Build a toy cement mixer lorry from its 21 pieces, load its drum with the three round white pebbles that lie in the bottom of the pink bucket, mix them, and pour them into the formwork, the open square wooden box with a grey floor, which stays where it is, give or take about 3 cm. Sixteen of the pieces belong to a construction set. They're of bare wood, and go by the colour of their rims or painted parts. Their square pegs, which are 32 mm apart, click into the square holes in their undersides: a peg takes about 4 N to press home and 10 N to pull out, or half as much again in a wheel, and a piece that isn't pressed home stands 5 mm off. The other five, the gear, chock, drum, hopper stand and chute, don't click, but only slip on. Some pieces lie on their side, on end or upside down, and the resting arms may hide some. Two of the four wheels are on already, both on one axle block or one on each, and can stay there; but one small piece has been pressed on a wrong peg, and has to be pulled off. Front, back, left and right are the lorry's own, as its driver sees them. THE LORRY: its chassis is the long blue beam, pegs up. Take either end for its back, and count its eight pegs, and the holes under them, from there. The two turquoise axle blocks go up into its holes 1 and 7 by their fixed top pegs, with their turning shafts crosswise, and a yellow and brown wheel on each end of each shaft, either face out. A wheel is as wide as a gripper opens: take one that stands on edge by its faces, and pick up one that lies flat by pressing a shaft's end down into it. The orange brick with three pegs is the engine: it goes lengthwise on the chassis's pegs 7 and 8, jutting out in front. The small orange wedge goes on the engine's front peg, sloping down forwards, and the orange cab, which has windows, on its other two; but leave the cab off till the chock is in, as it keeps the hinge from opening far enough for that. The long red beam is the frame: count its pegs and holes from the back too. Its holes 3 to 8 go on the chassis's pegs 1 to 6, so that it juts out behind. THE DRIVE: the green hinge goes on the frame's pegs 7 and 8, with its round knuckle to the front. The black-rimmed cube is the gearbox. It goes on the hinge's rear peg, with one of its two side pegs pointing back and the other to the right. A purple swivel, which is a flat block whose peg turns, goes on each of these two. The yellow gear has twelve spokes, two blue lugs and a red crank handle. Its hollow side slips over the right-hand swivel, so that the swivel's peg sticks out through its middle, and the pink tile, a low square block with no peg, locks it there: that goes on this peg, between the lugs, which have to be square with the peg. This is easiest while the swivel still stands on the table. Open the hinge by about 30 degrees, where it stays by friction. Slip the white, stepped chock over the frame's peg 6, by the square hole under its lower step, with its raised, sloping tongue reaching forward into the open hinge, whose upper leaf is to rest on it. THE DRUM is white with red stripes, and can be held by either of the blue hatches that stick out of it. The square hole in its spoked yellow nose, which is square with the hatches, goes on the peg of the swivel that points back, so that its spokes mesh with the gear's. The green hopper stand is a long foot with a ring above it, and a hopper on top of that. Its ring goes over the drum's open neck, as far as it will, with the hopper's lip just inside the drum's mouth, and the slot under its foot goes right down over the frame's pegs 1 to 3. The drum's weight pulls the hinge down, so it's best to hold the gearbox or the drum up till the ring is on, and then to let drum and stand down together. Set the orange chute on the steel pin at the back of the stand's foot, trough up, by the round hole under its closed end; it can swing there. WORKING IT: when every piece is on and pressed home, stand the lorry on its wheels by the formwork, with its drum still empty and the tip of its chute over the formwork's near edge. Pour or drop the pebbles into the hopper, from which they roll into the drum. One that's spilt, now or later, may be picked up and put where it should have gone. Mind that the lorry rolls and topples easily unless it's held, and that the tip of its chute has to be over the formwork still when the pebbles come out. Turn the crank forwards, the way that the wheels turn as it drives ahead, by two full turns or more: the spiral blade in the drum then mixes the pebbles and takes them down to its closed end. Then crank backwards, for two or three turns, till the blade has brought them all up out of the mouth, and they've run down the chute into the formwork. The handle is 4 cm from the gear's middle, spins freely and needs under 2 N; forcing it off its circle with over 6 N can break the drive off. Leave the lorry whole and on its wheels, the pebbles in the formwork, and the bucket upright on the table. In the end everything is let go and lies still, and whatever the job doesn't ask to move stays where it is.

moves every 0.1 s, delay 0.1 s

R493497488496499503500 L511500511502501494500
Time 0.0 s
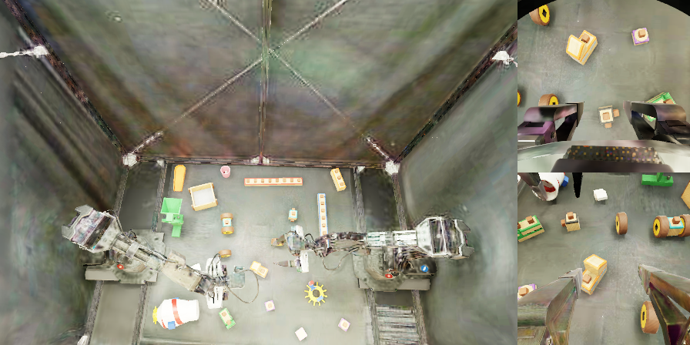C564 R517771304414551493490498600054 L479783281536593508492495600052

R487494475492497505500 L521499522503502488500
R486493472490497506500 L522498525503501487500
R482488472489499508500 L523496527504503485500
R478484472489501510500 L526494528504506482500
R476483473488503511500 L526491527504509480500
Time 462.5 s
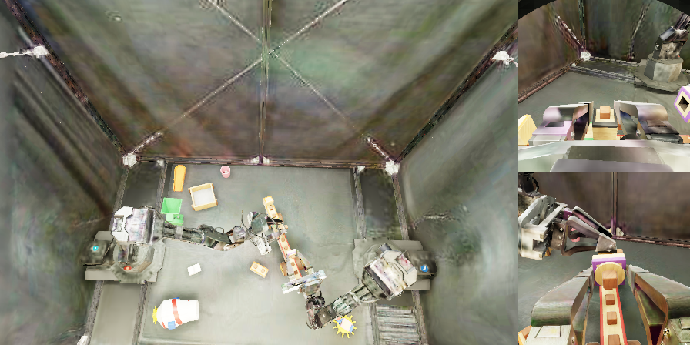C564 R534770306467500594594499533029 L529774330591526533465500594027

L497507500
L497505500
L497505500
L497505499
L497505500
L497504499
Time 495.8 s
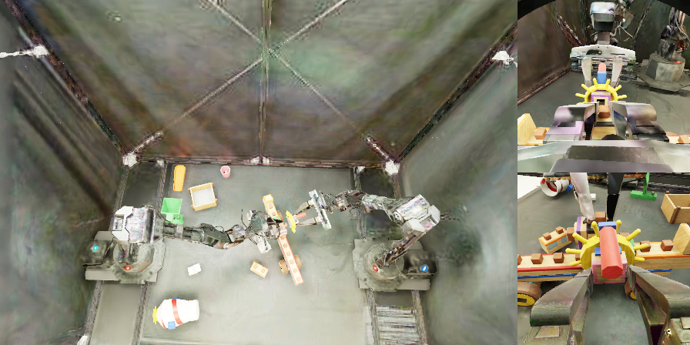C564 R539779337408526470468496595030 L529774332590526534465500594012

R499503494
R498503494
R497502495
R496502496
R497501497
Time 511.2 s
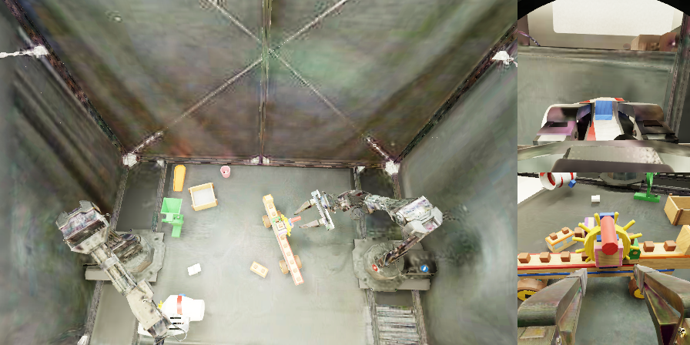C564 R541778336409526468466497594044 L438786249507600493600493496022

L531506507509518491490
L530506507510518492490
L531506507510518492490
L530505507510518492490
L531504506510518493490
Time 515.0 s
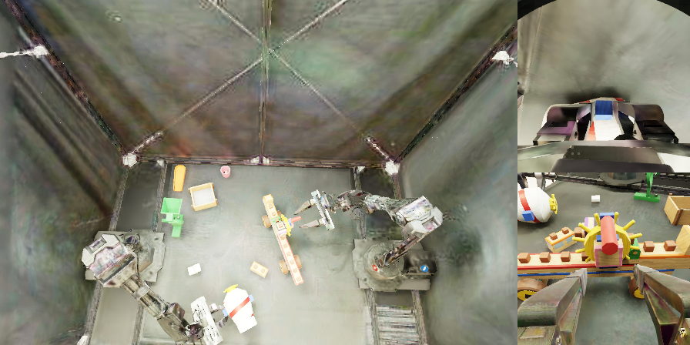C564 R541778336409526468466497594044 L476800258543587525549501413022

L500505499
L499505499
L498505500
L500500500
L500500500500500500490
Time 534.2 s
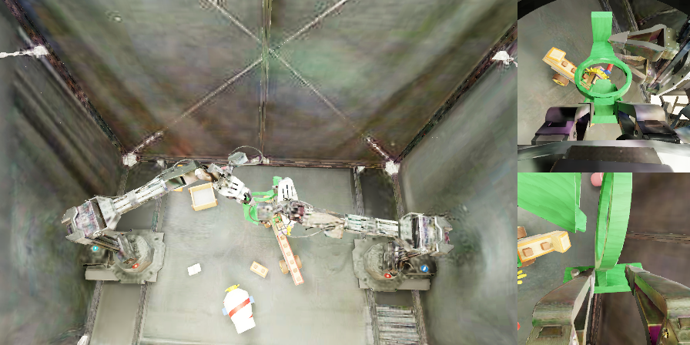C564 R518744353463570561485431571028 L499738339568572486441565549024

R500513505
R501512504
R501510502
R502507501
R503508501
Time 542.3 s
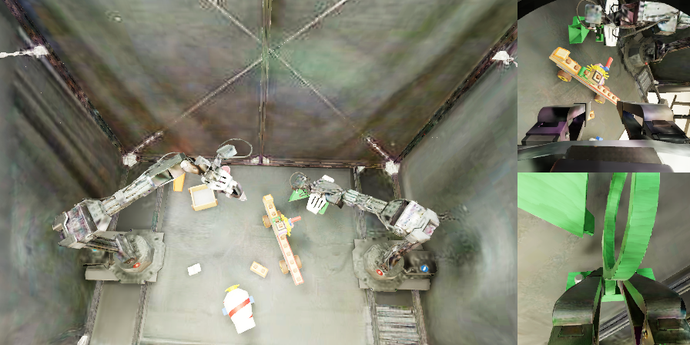C564 R570798364518597515550478584009 L491730341568572485442565549034

R507516497497501497493
R506513497498501497493
R506510497498500497493
R506508497498500498493
R506508496497500498493
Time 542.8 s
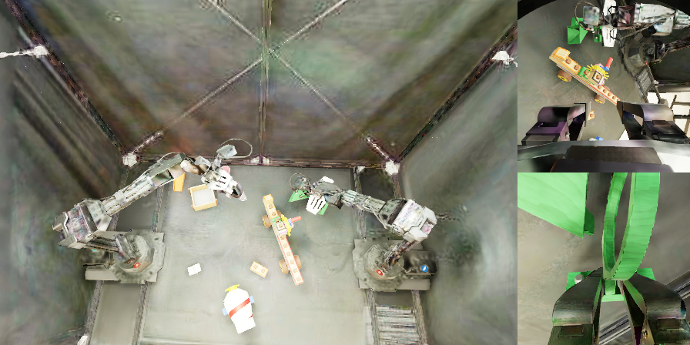C564 R571800364518597515550478583009 L491730341568572485442565549034

R506507496498500498493
R506507497498500497493
R504505498
R503504499
R502502499
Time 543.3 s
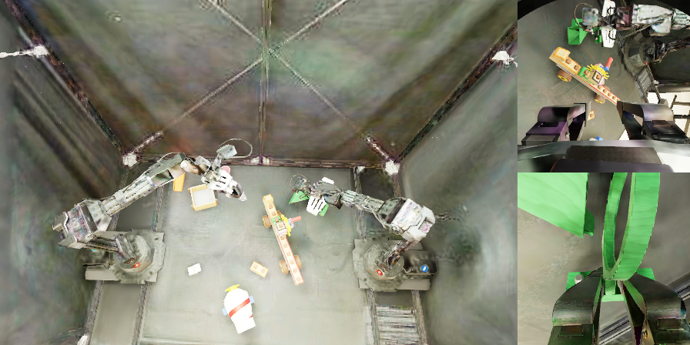C564 R572801363520597513550478584009 L491730341568572485442565549034

hold
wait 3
R500502500
R499503500
R500505500
R500506500
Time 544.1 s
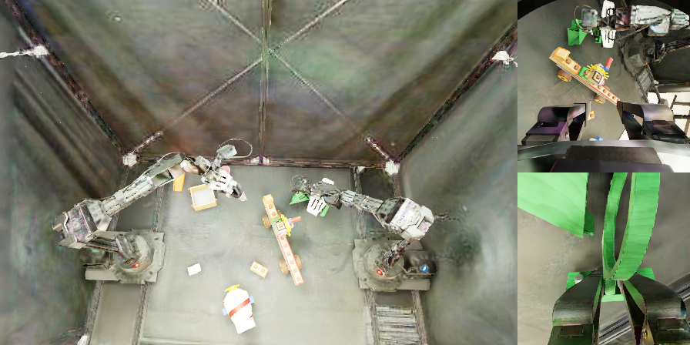C564 R572802363521597513550478584009 L491730341568572485442565549034

R499504500
hold
hold
hold
hold
hold
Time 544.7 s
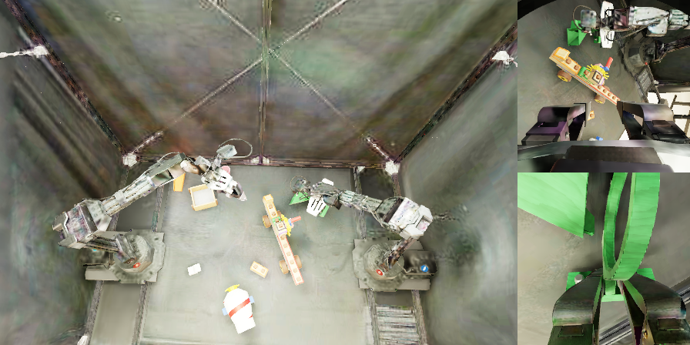C564 R572804363521597513550478584009 L491730341568572485442565549034

hold
R500500500500499500515 L500513492500503504500
R499499501500499501515 L499527484499506509500
R499499501500500501512 L499538478498508512500
R499498501 L499533483498507510500
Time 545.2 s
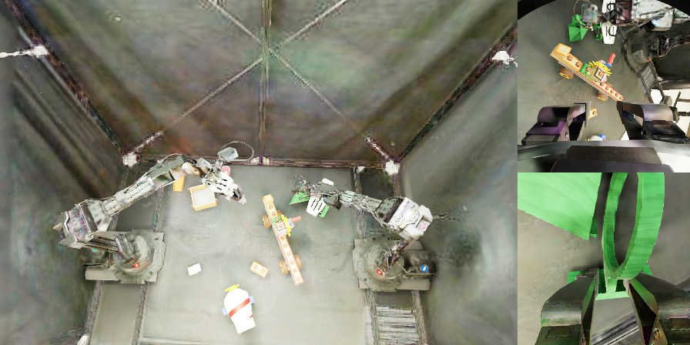C564 R572804363520597513550478584021 L491734337563576482441561552034

R499498501 L497534483498507511506
L495538481498507513506
L494540478498508514500
R498492499 L492540476498509514500
R496483498 L489542476498509515500
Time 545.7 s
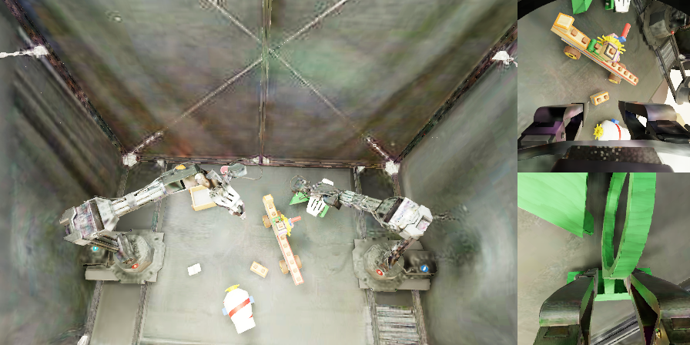C564 R572804362521597512550479584021 L490747329548584475438553558039

R494479498 L489538477498509514500
R491474500 L487537477499509514505
R489473499501498502500 L485539476499510515505
R490475499501498502500 L485536478499509514500
R491482501502498502500 L482535478499509514500
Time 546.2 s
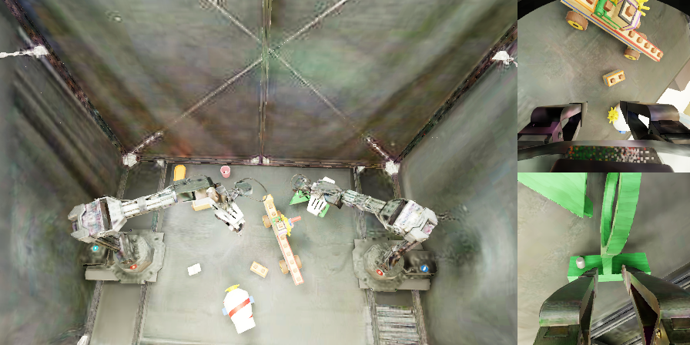C564 R572796361522597511551479584021 L485761320528591469437542566044

R492488501502499502500 L480536478500510515500
R494492502 L481532481500509514500
R493492502502499502500 L478531480500510514505
R493493503502499503500 L475533480500510515505
R494493502502499502500 L478528482500509513500
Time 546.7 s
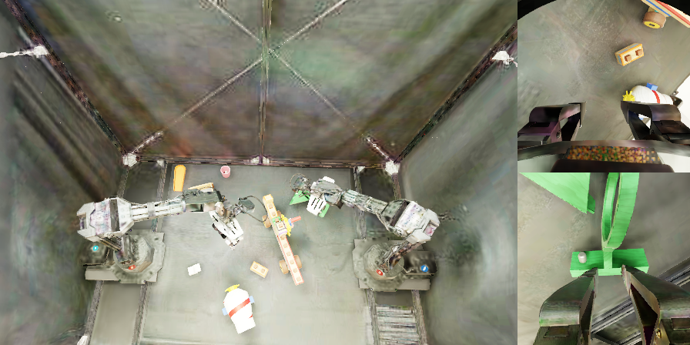C564 R571795361522597511550479584021 L478773312507594468441530575047

R495495501 L475528483501509514500
R497496501 L471530482501511516500
R499498501 L476524486501509514500
R500499501 L473524486501509515500
L468526485502511516500
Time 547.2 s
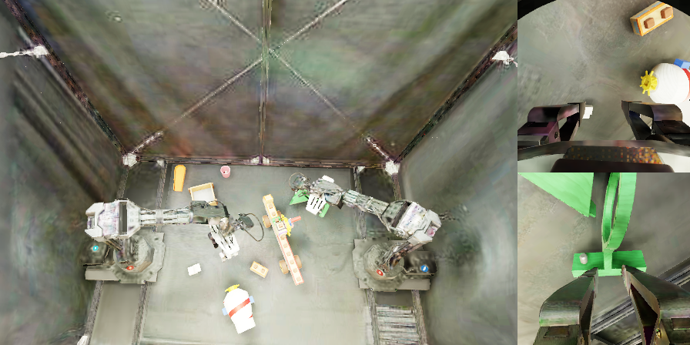C564 R570794361520597513550479584021 L469782305487594470447519583048

L473522488502508513500
L471520488502510514500
L467521490503510516500
L472518492502508513500
L475516492502508512500
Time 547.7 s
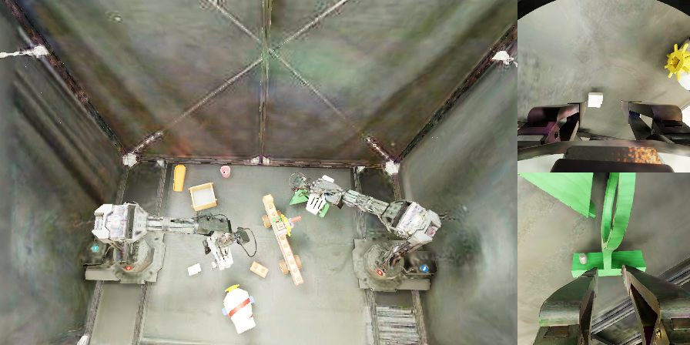C564 R570794361520597513550478584021 L460789300469592475456509589048

L475515495502507511500
L474515494502507511500
L479512496502505509500
L483511497502503507500
L485511498501502505500
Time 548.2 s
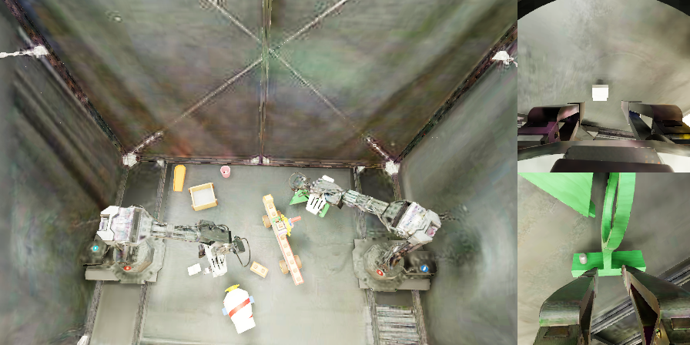C564 R570794361520597513550478584021 L453794298457588481464502593048

L486511498501501505500
L487511498501501504500
L487511498501502504500
L486511498501501505500
L486510498501501505500
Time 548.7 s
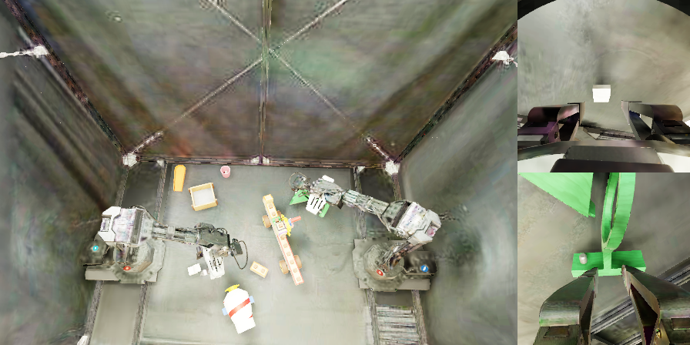C564 R570793361520597513550478584021 L450797297455588482465501594048

L488507499501501504500
L490505499500501504500
L491504500500501503500
L492504500500500503500
L492504500501500503500
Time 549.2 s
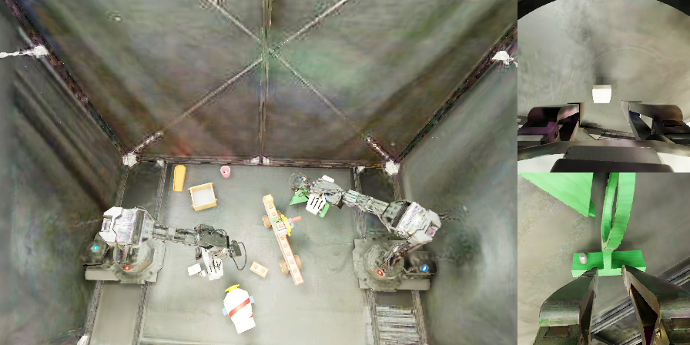C564 R570793361520597513550478584021 L449798297455587483466501594048

L492503500501500504500
L494503500
L495501500
L497501500
hold
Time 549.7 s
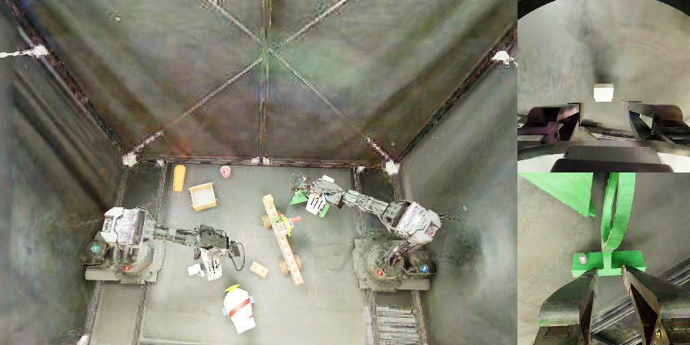C564 R570793361520597513550478584021 L447799297452586483467500594048

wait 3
L499502499
L498505498
L497507498
L497507498
L497507498
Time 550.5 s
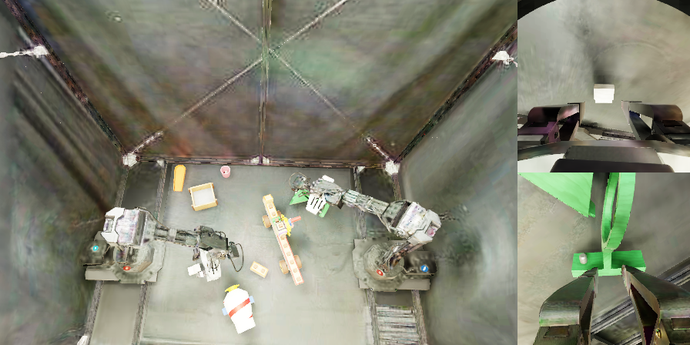C564 R570793361520597513550478584021 L446801297451586484467499594048

L496507498
L496508498
L497508498
L497508498
L497507498
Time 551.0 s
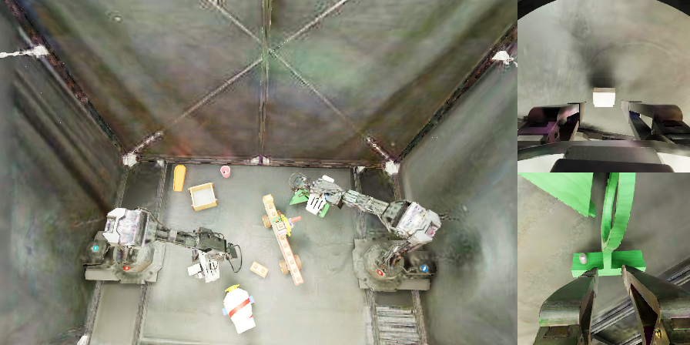C564 R570793361520597513550478584021 L445804296451586484466499594048

L496508498499500499500
L496507498
L496507498
L496508498
L496508498
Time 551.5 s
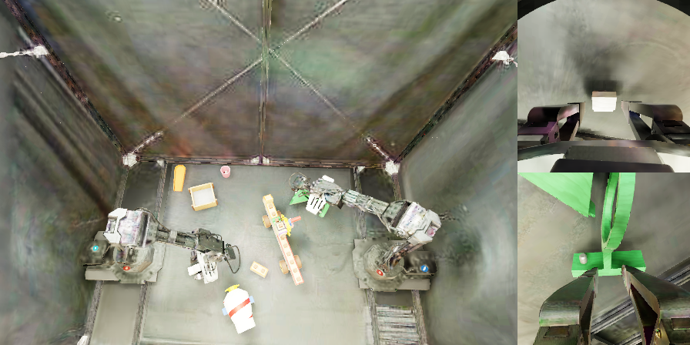C564 R570793361520597513550478584021 L443807296452586484465499594048

L496507498
L497505498
L498503499
hold
hold
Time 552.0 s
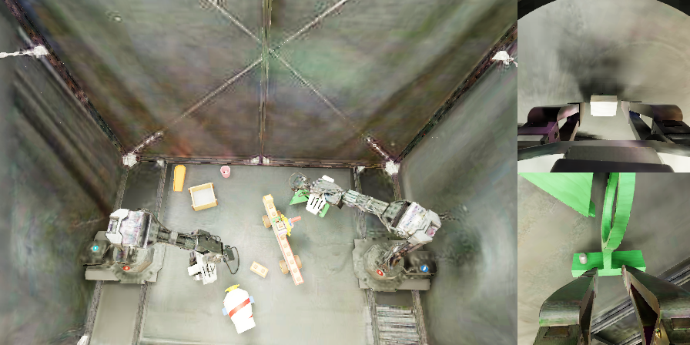C564 R570793361520597513550478584021 L442809295452586484465499594048

hold
L500500500499501500460
L500500500499501500460
L500500500499500500466
L500500500500500500473
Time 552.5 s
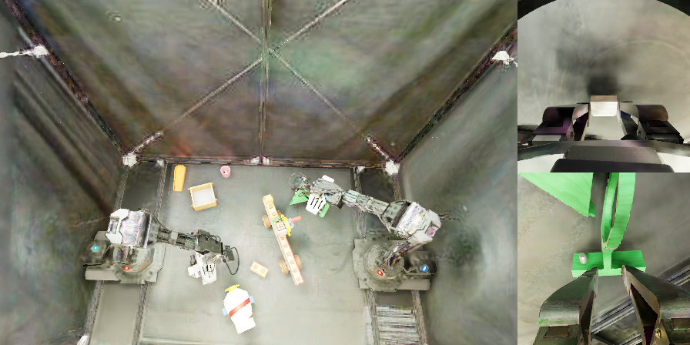C564 R570793361520597513550478584021 L442809295452586483466500594028

L500500501500500500473
L500500501500500500473
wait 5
L501487500500499500490
L503473501501497500490
L510472500501492498490
L517478499501487496490
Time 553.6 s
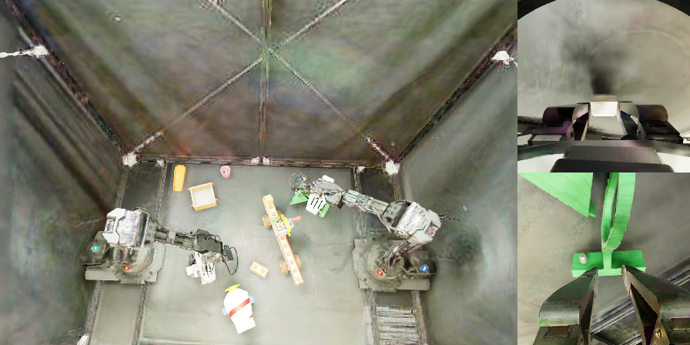C564 R570793361520597513550478584021 L441804295451585482464499593028

L522489500502482495490
L525496500502479495490
L528498500502478495490
L529499501502477495490
L528500502502477496490
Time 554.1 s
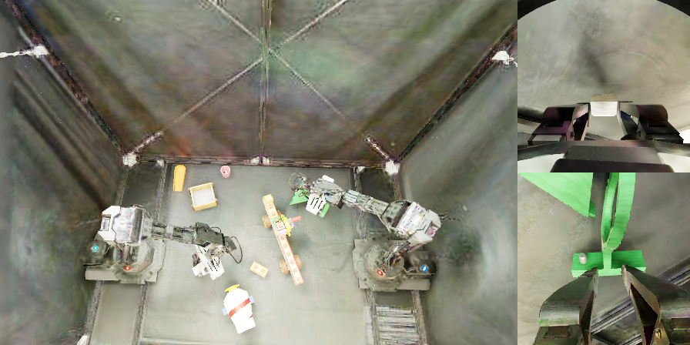C564 R570793361520597513550478584021 L450802294462588472438498579028

L527500503502477496490
L528500505501477497490
L528499505501477497490
L529499507501477497490
L529499507500477497490
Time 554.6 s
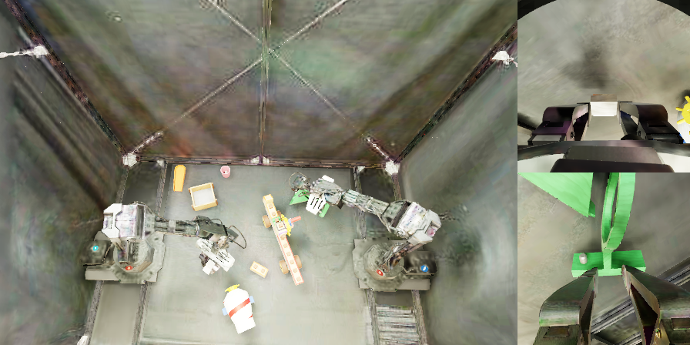C564 R570793361520597513550478584021 L460803296476590463415499553028

L529498508500477498490
L529498510500477498490
L528497511500477498490
L529497512500477498490
L529496513499477498490
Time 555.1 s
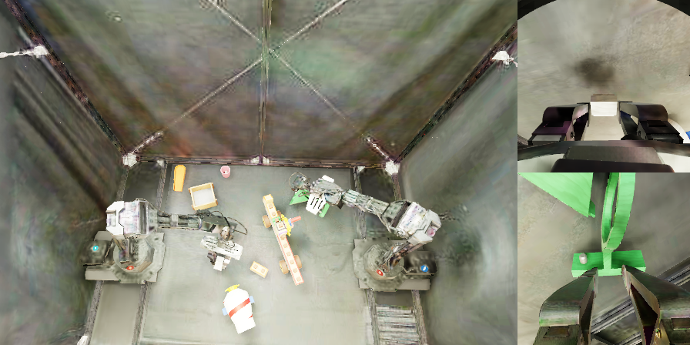C564 R570793361520597513550478584021 L470803300490590457402499521028

L528496514499477498490
L528495516499477498490
L528496517499477499490
L528495518498477499490
L527495519498477499490
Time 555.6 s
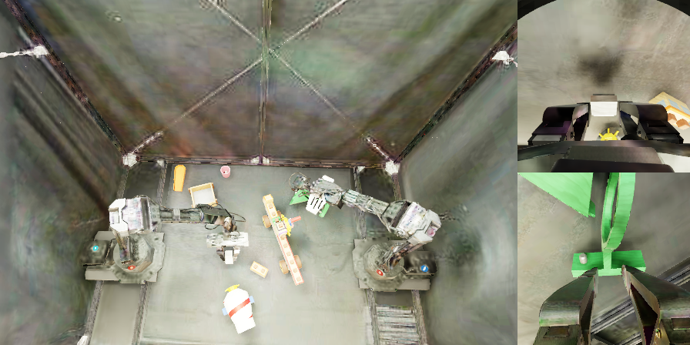C564 R570793361520597513550478584021 L479803305504589454400499491028

L526494520498477498490
L525494521498478498490
L519495515498485499490
L517497514499487499490
L516500512499488499490
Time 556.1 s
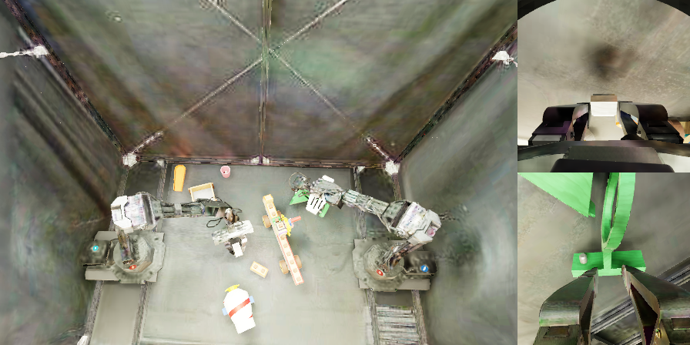C564 R570793361520597513550478584021 L487802312517587455408498461028

L515499511499490498490
L511502509499493498490
L508503506499496499490
L506504505500497499490
L505505504
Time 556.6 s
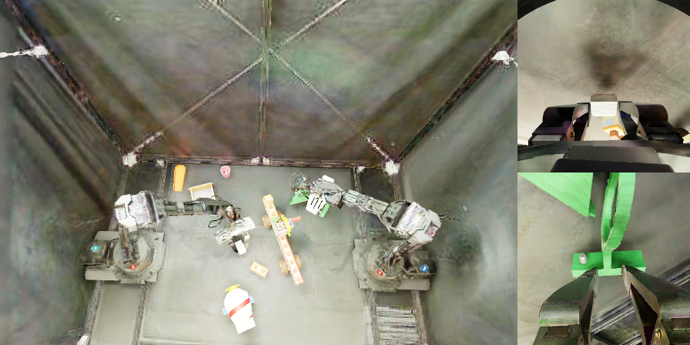C564 R570793361520597513550478584021 L489805314521587455412497453028

L505505504
L504505503
L503503503
L503501503
L502499502
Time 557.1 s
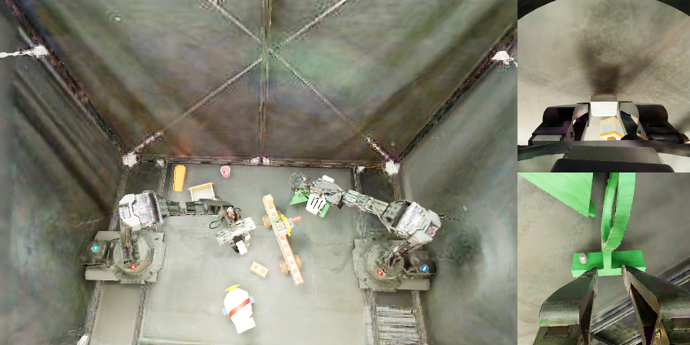C564 R570793361520597513550478584021 L490807314522587455412498453028

L502499502
L502498502
L502498502
L502498502
L502498502
L501498501
L501498501
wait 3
L501501500
L501502501
L500505500
L500505500
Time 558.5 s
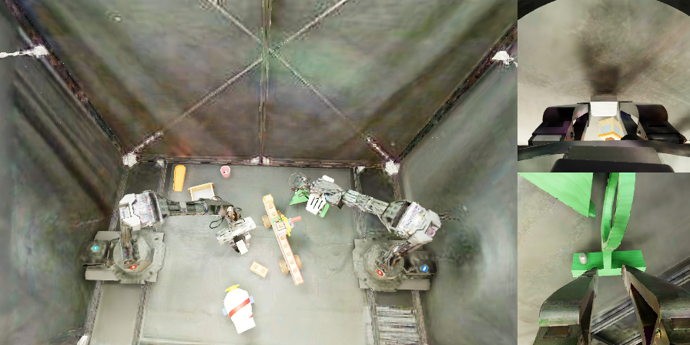C564 R570793361520597513550478584021 L491807315523587456412499452028

L500507500
L499509500
L499509500
L499508499
L498506499
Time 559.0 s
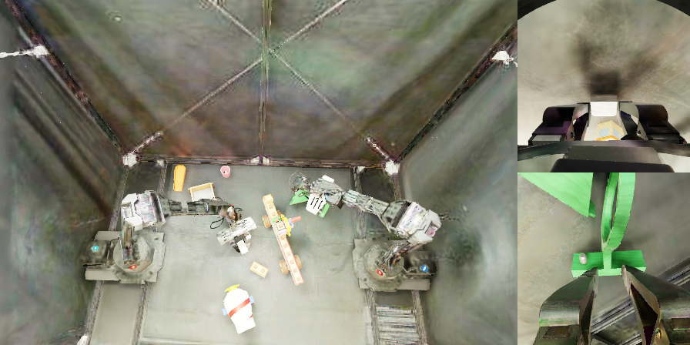C564 R570793361520597513550478584021 L491809315524587456412499452028

L498505499
L497505499
L497504499
L497504498
L497504499
L497504499
L500500500500500500490
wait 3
L500500500500500500514
L500500500500500500514
L500500500500500500512
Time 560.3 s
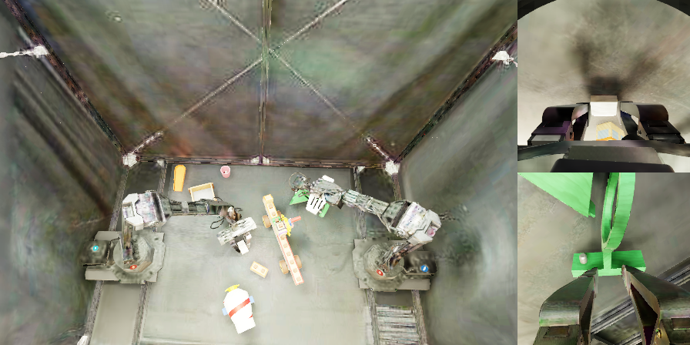C564 R570793361520597513550478584021 L491809315524587456412500452038

hold
hold
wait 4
R494487500501501501500 L498493503
R487473500502501501500 L497486507
R482463501504502501500 L497480510
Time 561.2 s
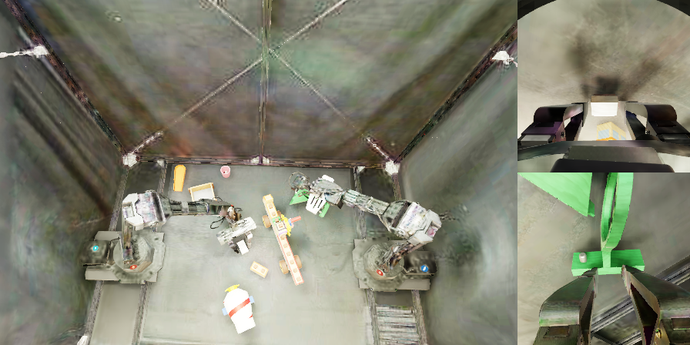C564 R569791361521597513550478584021 L491809316523587456412499452040

R486473500503501501500 L499482508
R487472499503502502507 L501479508502501497500
R488466498503502502508 L500477508502501497500
R485460496504502502505 L500474509502501497500
R489472496503502501500 L502479507502501497500
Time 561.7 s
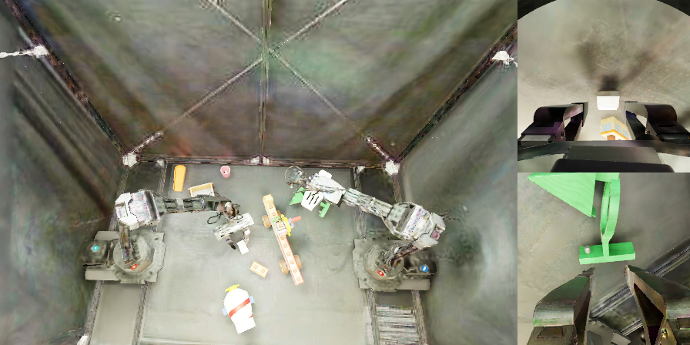C564 R563776361519597517553475581028 L488803319522587456412499453040

R488472495503502502500 L499479505503504496500
R485468493504503503500 L497476505505507495500
R484465493505503503500 L495475505506509494500
R475473491506504504507 L493474504508511494500
R467482489507505505507 L491474502509513493500
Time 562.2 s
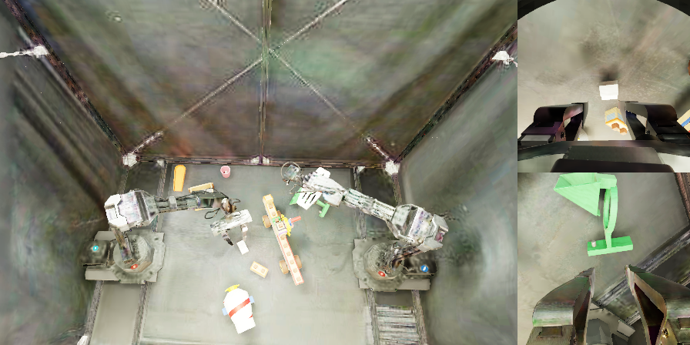C564 R557765358518596520557473578029 L486797320522588458408505461040

R467489490507504505505 L491476501508512494500
R465496489506504505508 L490479500507512494506
R463500488506505505507 L490479500508512495506
R459501487507505506500 L489478500508512495500
R471502491505503504500 L493484499506509496500
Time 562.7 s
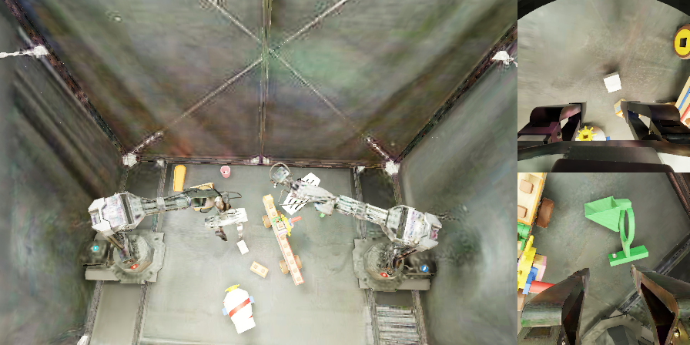C564 R541761351511595530566471569039 L481787322522591465403516481045

R471502489504502505507 L492485498506509496500
R468502486505504506507 L490483498507511496500
R462503481505504507505 L489480500509513495500
R473502485504502505500 L493485499506509496500
R474502485504503505506 L492486499506509497500
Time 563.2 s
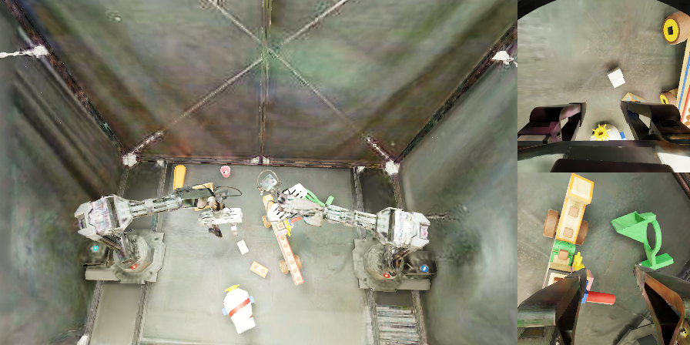C564 R528761344504594535572473564045 L477781323522593471403522496045

R471502483504504507505 L490484500508510496500
R465503478504504508500 L488481501509512495500
R474502483503501505500 L491486500506509497500
R475502481503502505500 L491487500507509497506
R474501479503504507500 L489485501508510497506
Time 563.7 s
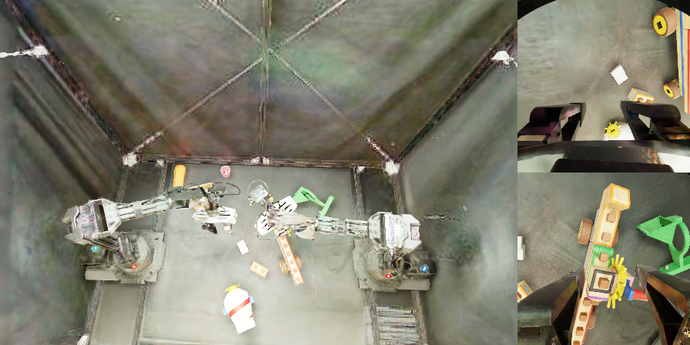C564 R518762337498592539578477558049 L472776324522595477404525511047

R469502474503504509500 L487482501510512496500
R477501480502501506500 L491487500507509497500
R478506481502501506500 L489487501507509498500
R475510479503503507500 L486485503509511498500
R474512478503503507500 L486483503510512497500
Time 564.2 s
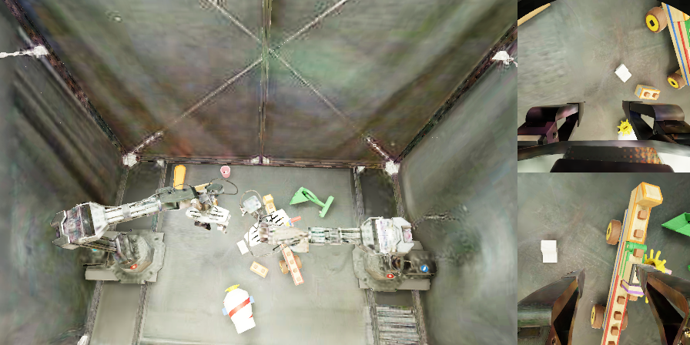C564 R509763328491591541583484554049 L467771325523596484407527525050

R476520479502502507500 L485483503511512497500
R479529484502502506500 L484484503511512497500
R482534488502502505500 L484484504511512498500
R486540488502501503500 L483484504511512498500
R488542488502500503500 L483484505511512498500
